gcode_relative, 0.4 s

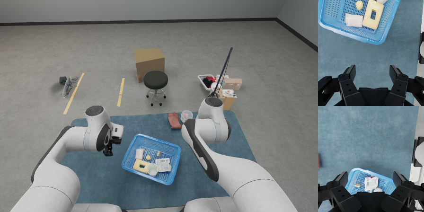R 329 -248 307, -3 1 -100, -100 -3 3, 85. L 327 225 281, -2 2 -100, -100 6 3, 63. Camera -53 -18 1082, 64 -3 -77, -4 -100 0

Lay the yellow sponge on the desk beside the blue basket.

T2 G91 G1 X0.5 Y-44.3 Z-39.2 A-0.3 B-0.1 C-6.0 S35.7
